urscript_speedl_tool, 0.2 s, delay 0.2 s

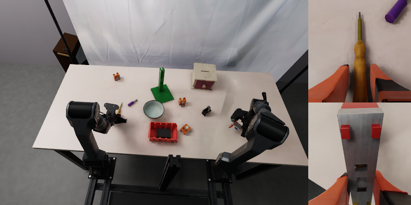R 522 860 374, 17 97 -15, 65 0 76, 28. L -209 925 504, 14 71 68, 98 0 -20, 26. Camera 943, 2 84 54, 100 -2 0

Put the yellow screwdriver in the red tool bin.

speedl(in_tool([0.000, 0.000, 0.000, 0.00, 0.00, 0.00]), a=5) # right
rq_move(255) # right
speedl(in_tool([0.003, 0.000, -0.001, 0.00, -0.02, -0.01]), a=5) # left
rq_move(255) # left
